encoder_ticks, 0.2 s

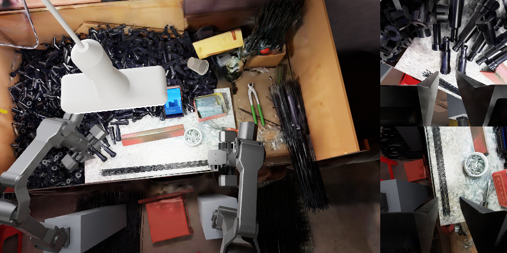R joints -17 76 60 -74 -19 -100, 219 -315 130, 10 31 -94, 99 -13 6, 34. L joints -18 114 84 -69 18 -60, 300 154 55, -23 -24 -94, 69 -72 2, 27. Camera 133 -200 1006, 24 -3 -97, -11 -99 0
1859,2915,2735,1210,1828,914,34,1842,3343,3004,1265,2250,1360,27

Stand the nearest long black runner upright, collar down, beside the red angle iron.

1859,2915,2735,1210,1828,914,36,1845,3375,2990,1289,2250,1368,28
